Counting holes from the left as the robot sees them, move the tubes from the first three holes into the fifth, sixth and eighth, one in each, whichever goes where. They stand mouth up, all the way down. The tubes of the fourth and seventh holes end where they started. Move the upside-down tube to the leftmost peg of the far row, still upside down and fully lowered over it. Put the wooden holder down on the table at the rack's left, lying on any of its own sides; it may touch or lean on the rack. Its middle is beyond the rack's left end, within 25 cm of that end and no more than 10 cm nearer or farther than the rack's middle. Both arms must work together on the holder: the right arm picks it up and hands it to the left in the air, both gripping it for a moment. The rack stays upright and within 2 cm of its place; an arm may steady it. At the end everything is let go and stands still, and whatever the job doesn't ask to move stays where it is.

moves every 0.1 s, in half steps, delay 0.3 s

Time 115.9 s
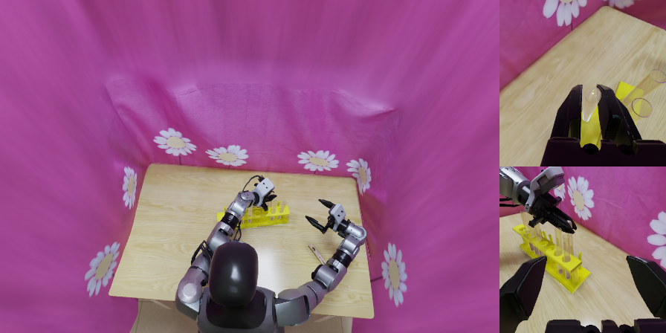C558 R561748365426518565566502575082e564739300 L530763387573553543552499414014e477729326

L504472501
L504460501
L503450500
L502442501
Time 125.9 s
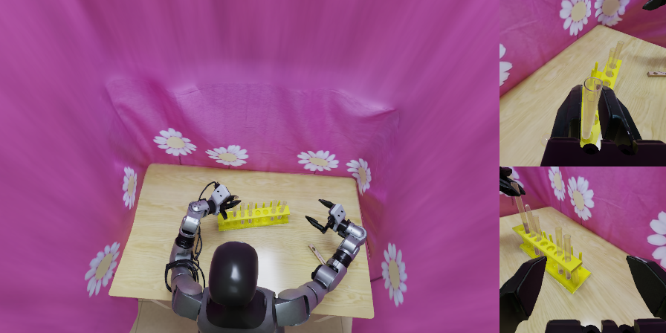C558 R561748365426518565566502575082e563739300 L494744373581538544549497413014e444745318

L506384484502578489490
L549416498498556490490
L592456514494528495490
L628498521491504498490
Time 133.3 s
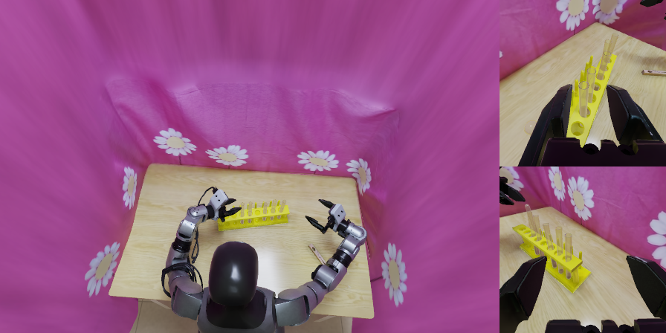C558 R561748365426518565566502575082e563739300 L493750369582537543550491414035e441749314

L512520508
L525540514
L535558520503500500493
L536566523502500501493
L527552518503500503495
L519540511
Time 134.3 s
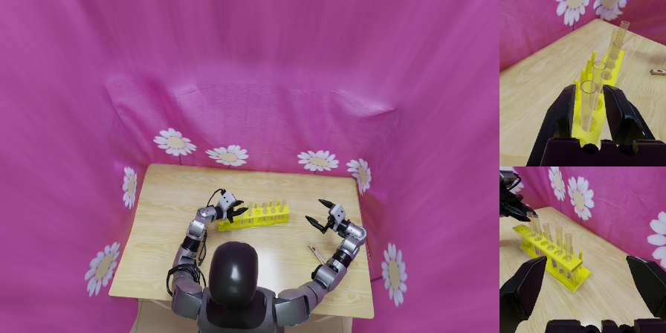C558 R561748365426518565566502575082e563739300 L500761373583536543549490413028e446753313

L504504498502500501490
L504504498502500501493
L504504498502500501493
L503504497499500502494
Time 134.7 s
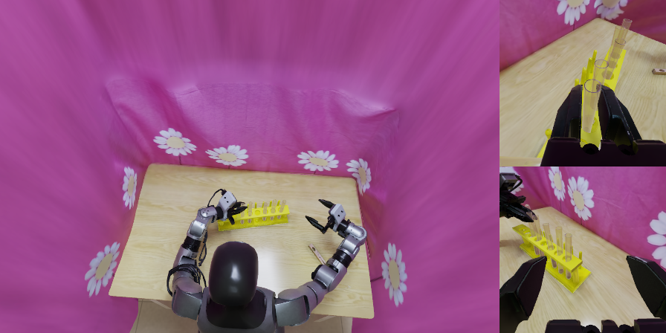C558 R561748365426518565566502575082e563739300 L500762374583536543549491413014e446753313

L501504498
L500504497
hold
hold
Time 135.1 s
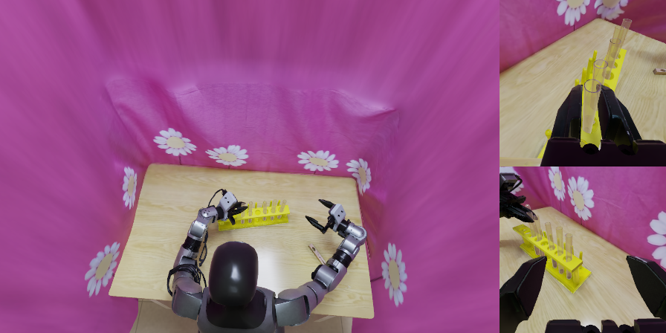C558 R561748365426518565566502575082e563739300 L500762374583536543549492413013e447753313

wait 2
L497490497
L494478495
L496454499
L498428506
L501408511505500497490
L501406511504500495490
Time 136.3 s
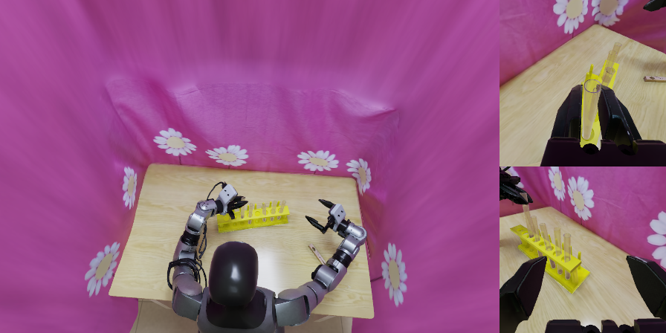C558 R561748365426518565566502575082e563739300 L500748374582538542549491413013e447746319

L505364497517512493490
L517360493517512493490
L565406493513500498490
L607458493507488501490
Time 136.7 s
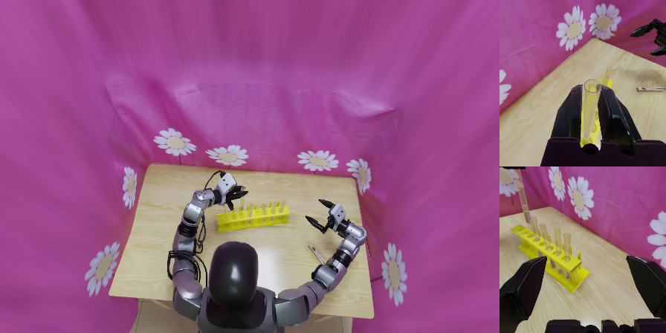C558 R561748365426518565566502575082e563739300 L501729375584536541546495411014e449735326

L590530497503478503490
L536562513509466502490
L497584519510464501490
L491580513511468499490
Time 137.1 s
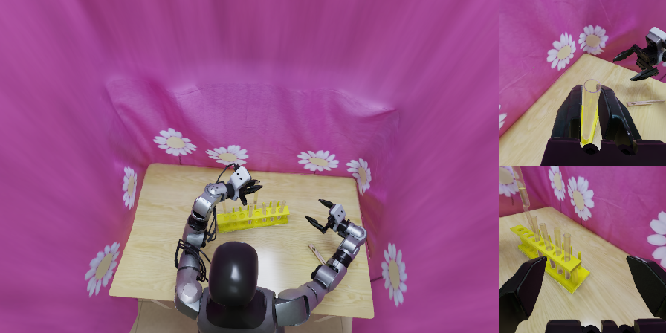C558 R561748365426518565566502575082e563739300 L515717372585534541544498410013e458728329

L489558512513474498490
L495538509513482498490
L499508507513490498490
L503492505510496498490
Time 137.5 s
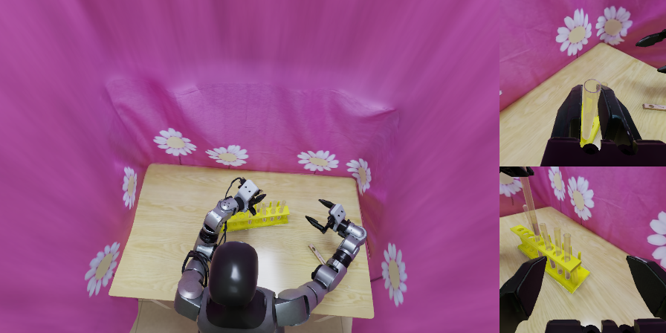C558 R561748365426518565566502575082e563739300 L516736373574537556560499420013e464742324

L505482504508498497490
L503484505507500498490
L502484504507500498490
L505486504505500497490
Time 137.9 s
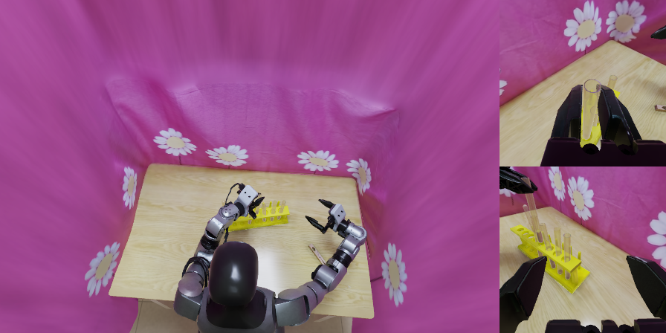C558 R561748365426518565566502575082e563739300 L515741374571535561565501424013e464748320

L502488504
L500490503
L499494502
L500498500
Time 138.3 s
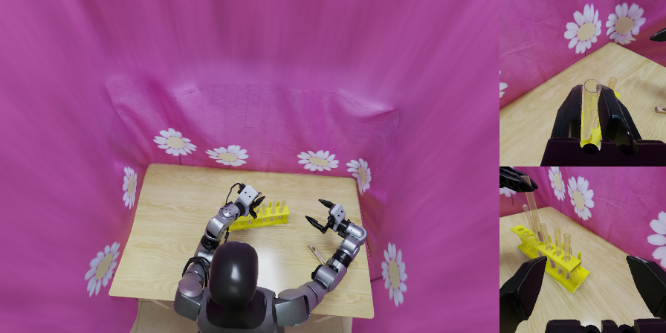C558 R561748365426518565566502575082e563739300 L516739374571534562565502424013e464748320

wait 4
L500500494503500500490
L498498487506500500490
L498508490
L501520493
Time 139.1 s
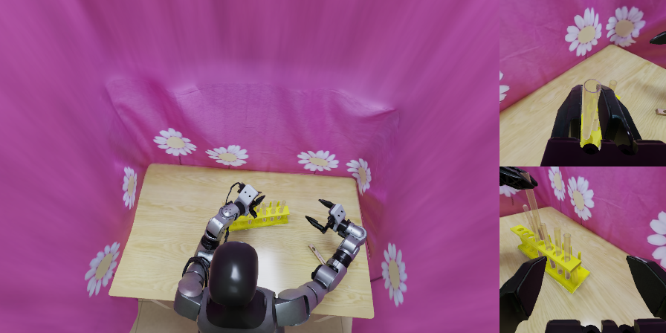C558 R561748365426518565566502575082e563739300 L516738374571533562565502424013e464748320

L503528497
L501528498
L501540498
L500552497
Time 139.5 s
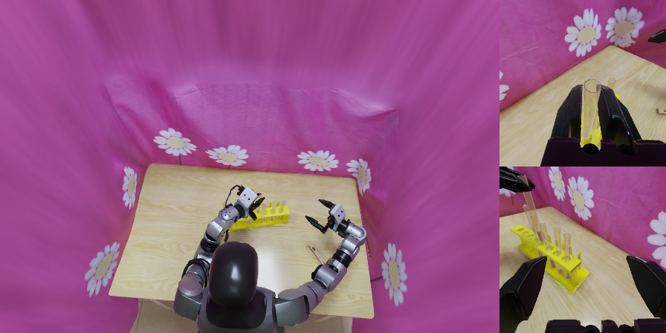C558 R561748365426518565566502575082e563739300 L515740373571531563566503425013e463750318

L503560497
L503562497
L503560497
L503556497
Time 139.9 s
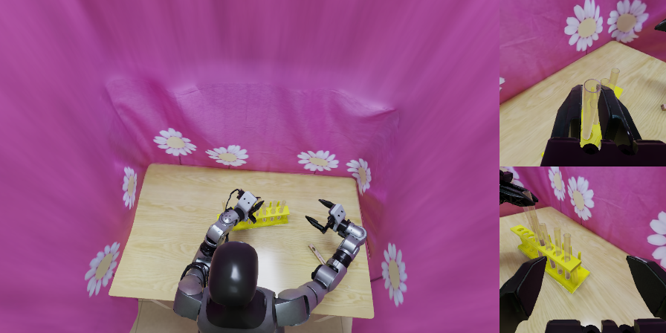C558 R561748365426518565566502575082e563739300 L515747372571531564566503425013e461754314

L504542498
L504530498
L501526496
L497524495495502503490
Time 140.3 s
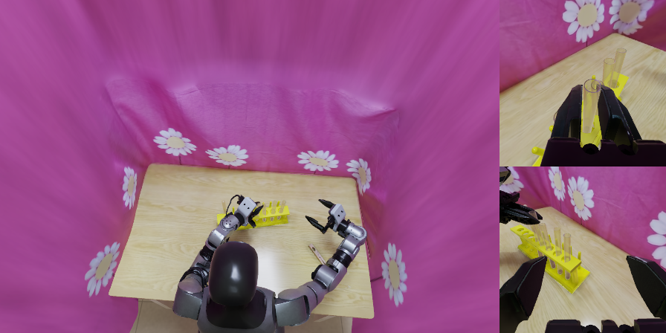C558 R561748365426518565566502575082e563739300 L515757372571530564566504425013e459758310

L497524495495502503490
L497524495493502505490
L498524493493500505490
L498524493493500505490
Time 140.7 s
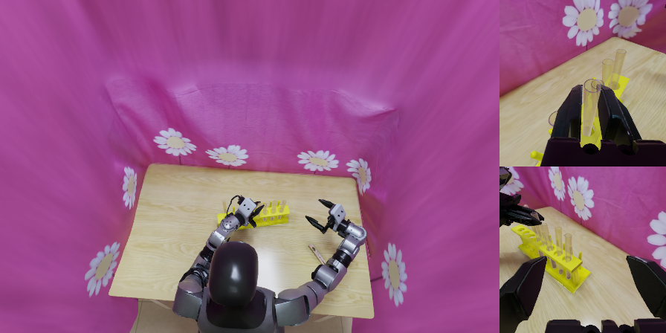C558 R561748365426518565566502575082e563739300 L516757373572527564566505425013e459758309

L497522495493500505490
L497520495493500505490
L495520496495500503490
L497518497495500503490
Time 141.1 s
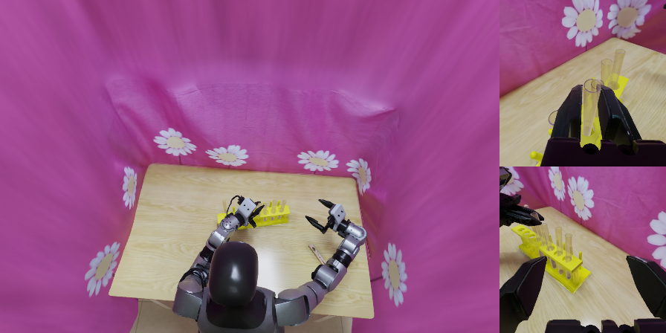C558 R561748365426518565566502575082e563739300 L516757373572526564565505424013e459758309

L497514497
L497514497
L497514497
L497514497
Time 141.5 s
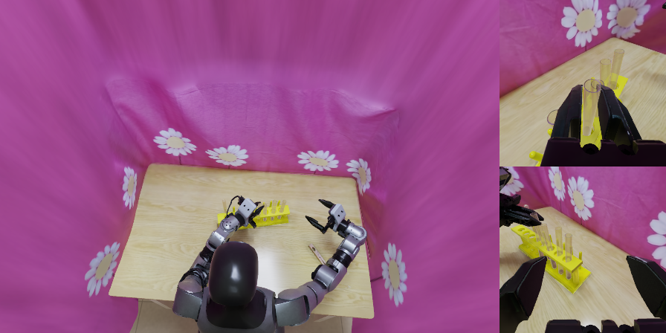C558 R561748365426518565566502575082e563739300 L516757373572526564565505424013e459758309

L497514497
L497514497
L497514497
L497514497
L497514497
L497514497
L494500498
L493488496
L490492496494500498490
L493494496496500489490
L497496500502500486490
L506484505510500485490
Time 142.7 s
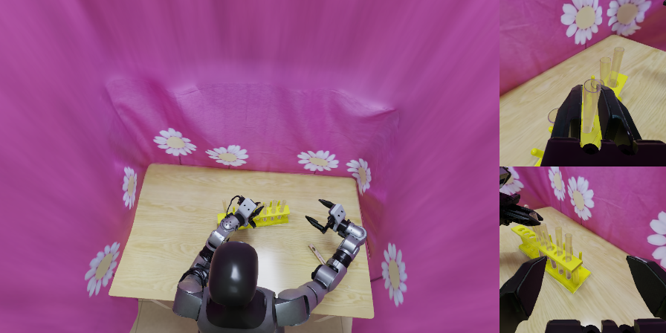C558 R561748365426518565566502575082e563739300 L515758372571530563565505424014e459758309

L506488505509500489490
L505496507508500494490
L505496504507502495490
L503494503
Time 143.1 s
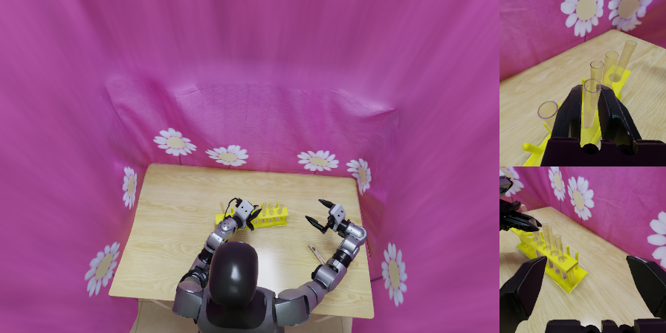C558 R561748365426518565566502575082e563739300 L514761371572530563566500425014e458760307

L502494501
L502494501
L502494501
L502494501
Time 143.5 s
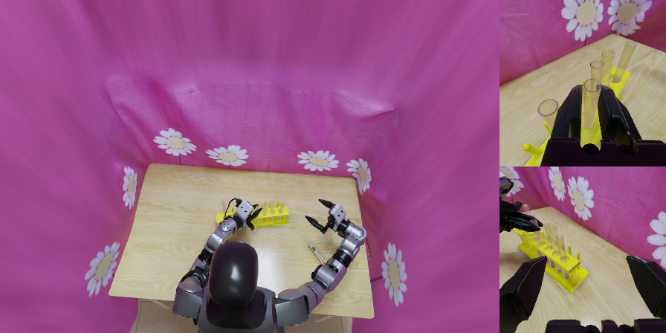C558 R561748365426518565566502575082e563739300 L514761372573527563566500424014e458760306

L502494501
L502494501
L502494501
L502494501
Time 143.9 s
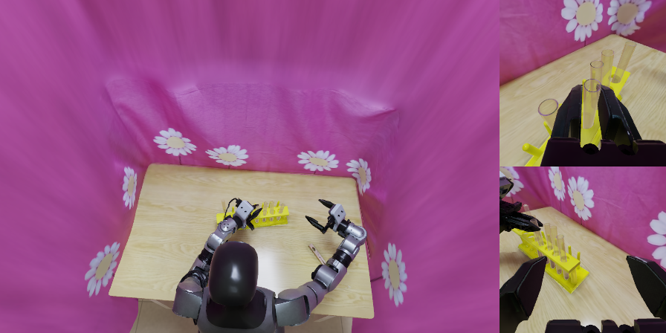C558 R561748365426518565566502575082e564740299 L514761372573526563565500424014e457760306

L503496500
L503496500
L502496501
L500496500
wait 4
R511512478494504495500 L501498498500500500514
R521526455488508489500 L503496497500500500506
R536542420480512483488 L501496498
R544546401479516479488 L502490501
R552554386476518476485e524502378 L500468500
R556550384477518475491e520486380 L496446499
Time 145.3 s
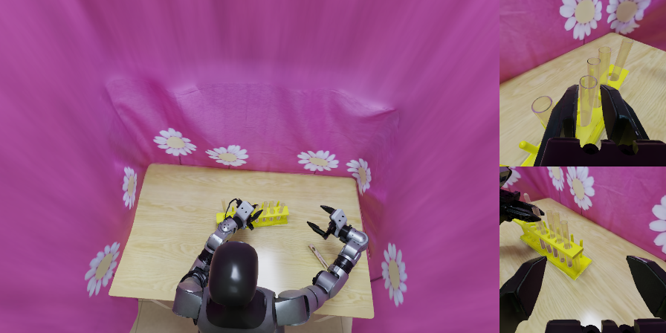C558 R564753359429526565569505573080e565742293 L514762371573527563565500424020e457760306

R552554383476518476487 L488418492514510512500
R551554387479518476491 L482410484523520525500
R558550391478518473488 L461412474531532540504
R560552395478518473492e492472430 L451422465534538546500
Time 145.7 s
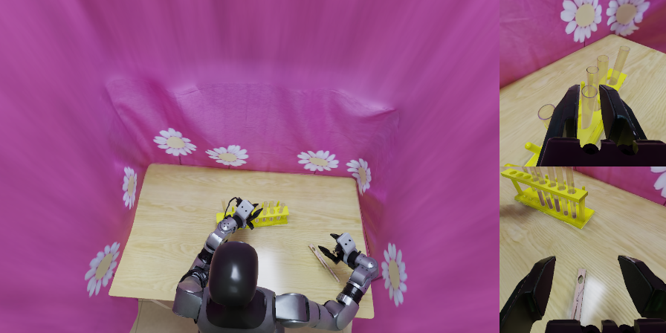C558 R573766337442549565577507563062e568743273 L514757371573528563565503424019e456758308

R548542417482514479493e496470446 L422438461539542553513
R537530437486512485500 L408448457540546554511
R522514469495508493500 L404454458540546551514
R516504482498506496500 L411450459540546546509
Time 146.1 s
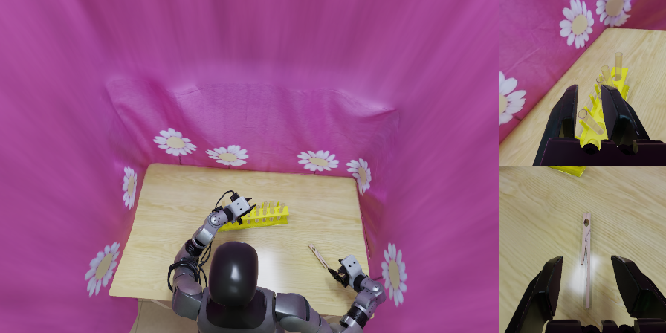C558 R582776318456566562584504555048e566741259 L505743368575536556546533417025e445748316

R512502489 L429456472535534533508
R509502489e506482490 L447458485530524524500
R509502489e506482490 L471468496519512511500
R506502490 L483476504510504504500
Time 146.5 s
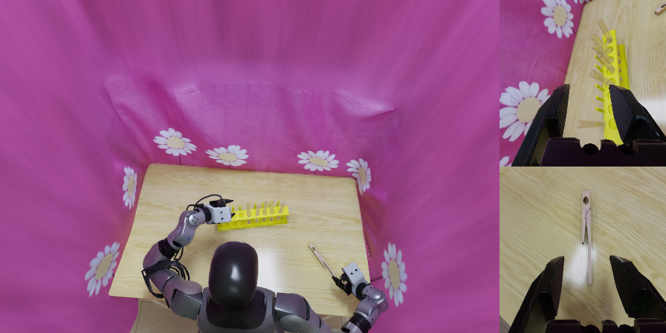C558 R584779313460569560585503553046e566738256 L488738360574550545508559420041e427736312

R507498495 L491482508506498500500
R507498495 L489484509507496498500
R504498498 L492484509507496498500
L492484509507496498500
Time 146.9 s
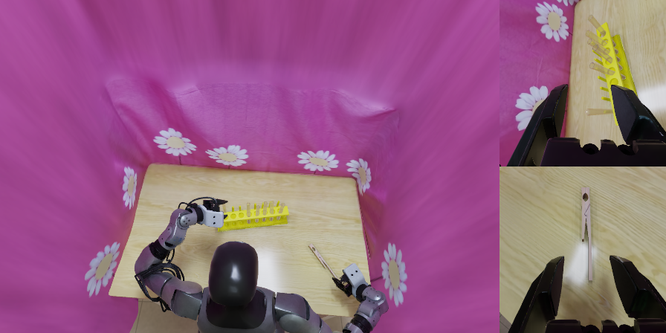C558 R585779312462570561586503551046e567737255 L483735358574552542496566425044e423733308

L493488508
L495492506
L497496503
hold
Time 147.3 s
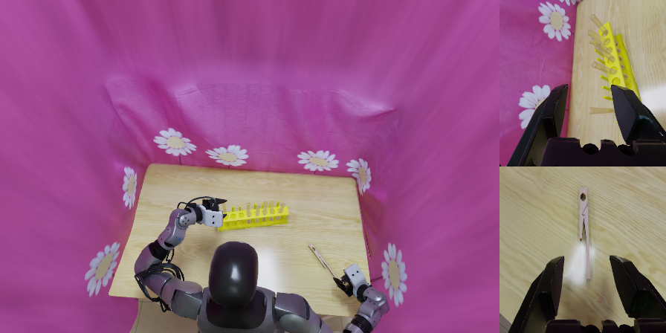C558 R585779312462570561586502551046e567737255 L483734358574551543497567426044e423733308

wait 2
R499526507500498500491
R498552514500498500491
R498574517498498499487
R495584512496498499491
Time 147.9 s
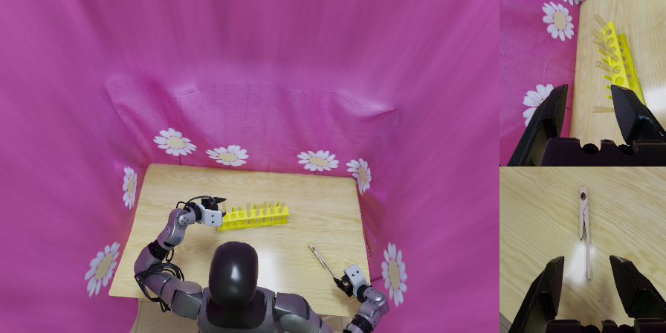C558 R585780312462570561586502551044e567737255 L482733359574550545498568427044e423733308

R495568506496498499494
R493550502
R494528498
R494514500
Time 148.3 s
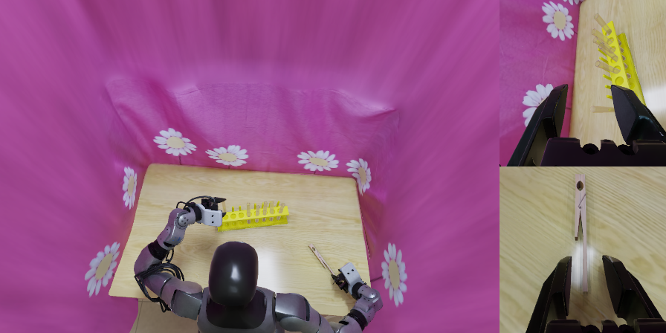C558 R585790316462569562586502552030e566742261 L482733359574550545498568427044e423733308

R494508500
R496506502
R496504502
R495504503
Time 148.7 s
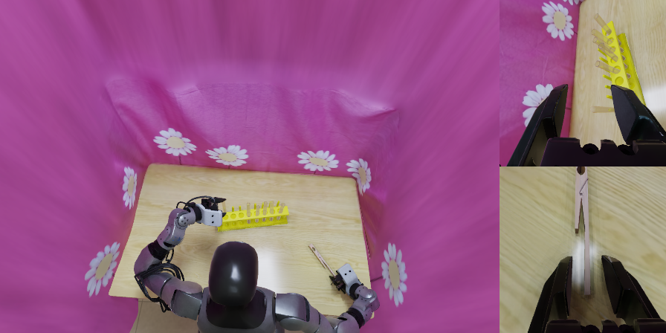C558 R585794316462570560586502552029e566744264 L482733359574550545498568427044e423733308

R496502502
R496502502
hold
hold
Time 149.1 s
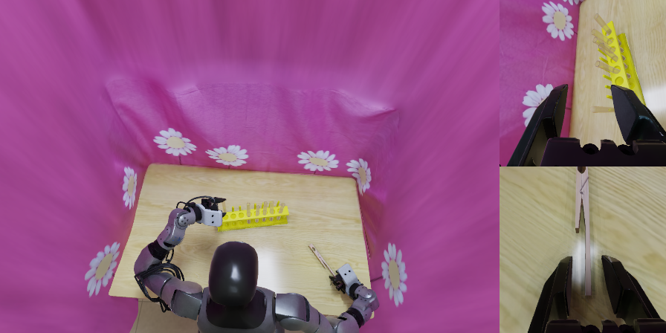C558 R584795316462570560586502552029e566744264 L482733359574550545498568427044e423733308

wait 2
R500500500500500500471
R500500500500500500472
R500500500500500500485
hold
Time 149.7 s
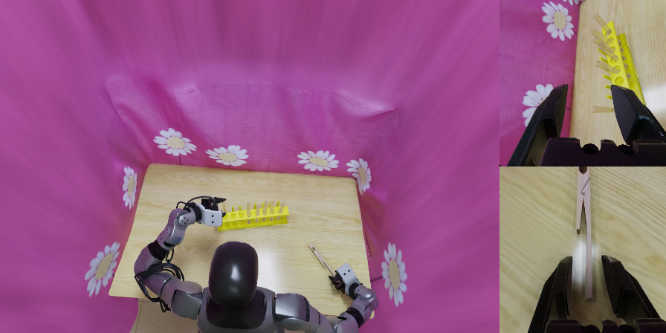C558 R584795316461570560585502552022e566744265 L482733359574550545498568427044e423733308

hold
hold
R499474504
R498450509502502501496
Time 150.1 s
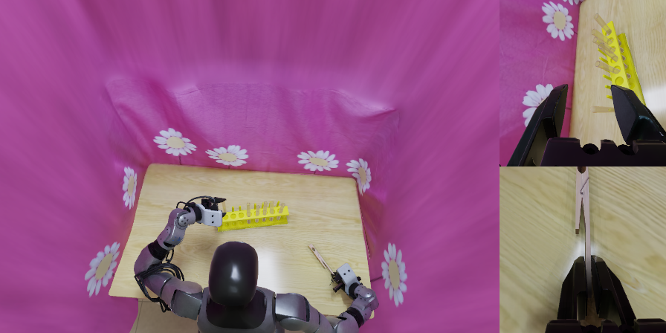C558 R584795316461570560585502552005e566744265 L482733359574550545498568427044e423733308

R485416545512504505496
R476396580521508510496
R468384600526508512496
R468382600525510514496
R467380601525510514496
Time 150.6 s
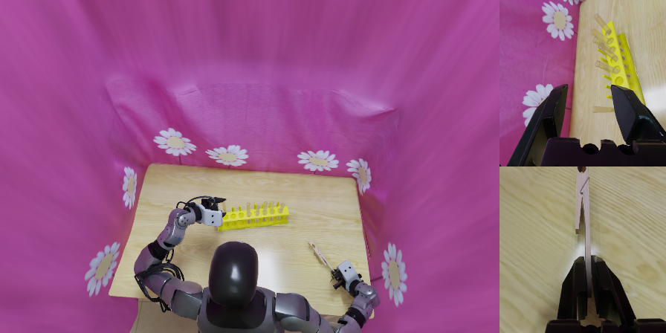C558 R582787319461568562586503551005e567742261 L482733359574550545498568427044e423733308

R466382600525510514496
R464384599525508511496
R462386595525506511496
R441398586526494501496
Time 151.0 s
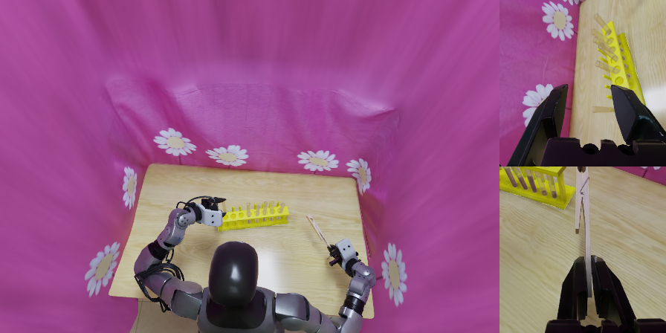C558 R577770335460557571588502548005e569740264 L482733359574550545498568427044e423733308

R416414578526482491496
R386442557529462473496
R370462543531450461496
R362480528532442451496
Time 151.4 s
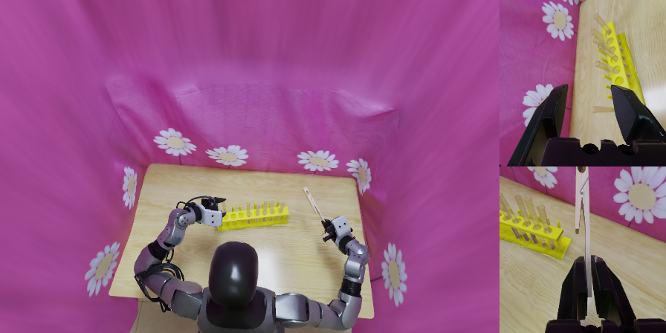C558 R568748355457542580588497548005e571738276 L482733359574550545498568427044e423733308

R358486522532440448496
R359494518532440445496e484498563
R359496518532440445496e477494575
R371498517529444448496
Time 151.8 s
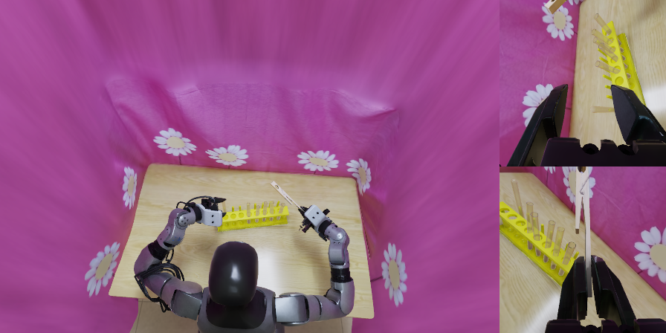C558 R544742362442539572566470569005e570738285 L482733359574550545498568427044e423733308

R382500514527448451496
R413504511519462463496
R438504510514474472496
R469500508508486485496
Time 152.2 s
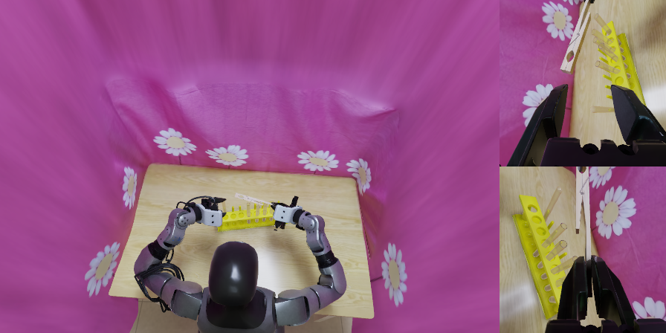C558 R522740364432545558530444578005e567736296 L482733359574550545498568427044e423733308

R488494508505494494496
R498490506
R498486506
R498484506507500501496
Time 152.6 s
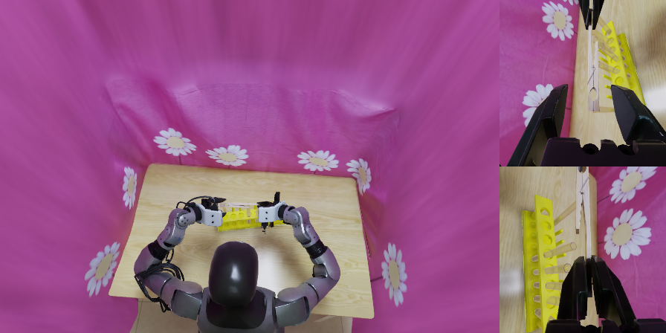C558 R509742365431554548503435576005e563734305 L482733359574550545498568427044e423733308

R498484506507500501496
R498486506
R499488504
R499492502
R500496500
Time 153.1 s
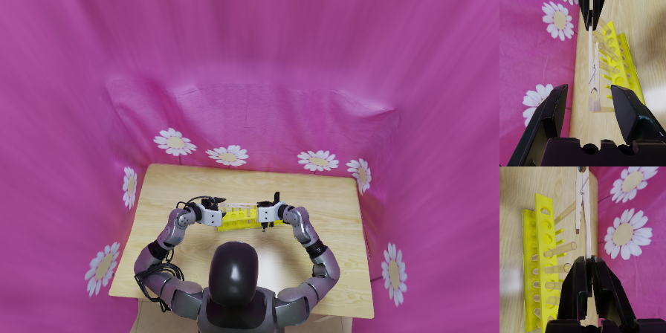C558 R509742365431554548502435576005e563734305 L482733359574550545498568427044e423733308

hold
hold
hold
hold
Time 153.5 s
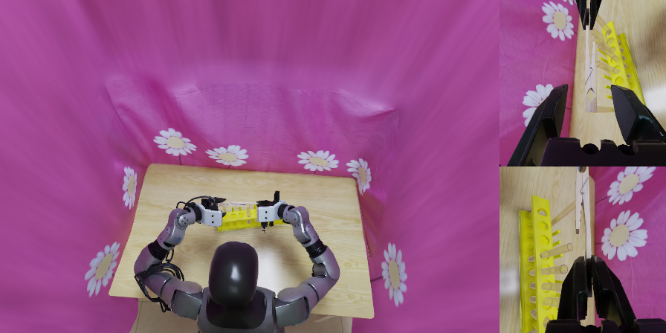C558 R509741366430552549503434575005e563734305 L482733359574550545498568427044e423733308

L511514512498500499492
L519530524498500499492
L525540532500500500489
L526542534500498500492
L523530525
L517522517
